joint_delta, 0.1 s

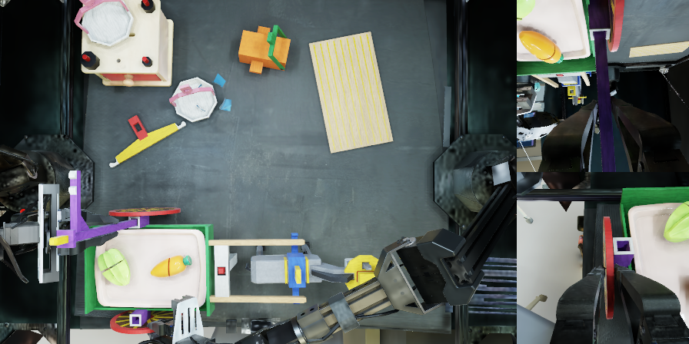R joints 29 49 -45 -38 39 48, -278 204 128, -2 82 -58, 100 3 0, 7. L joints -70 -53 62 56 70 93, -79 253 206, 3 -82 -58, 100 3 1, 11. Camera -3 0 852, 3 1 -100, 0 -100 -1

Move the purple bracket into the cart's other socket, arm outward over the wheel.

R503501499502501498493 L507502505502489498489
